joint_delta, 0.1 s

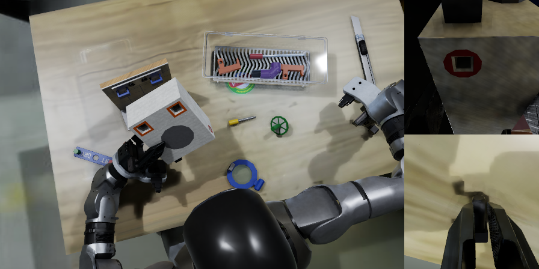R joints 25 -82 -13 7 26 54 57, 92 -410 12, -7 1 -100, 27 -96 -2, 10. L joints -26 43 -31 5 91 -11 65, 254 32 166, 16 -86 49, 80 -18 -57, 60. Camera 100 19 931, 15 -8 -99, -46 -89 0

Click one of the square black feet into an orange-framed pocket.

R501500499500500499500490 L500500500500500500500459
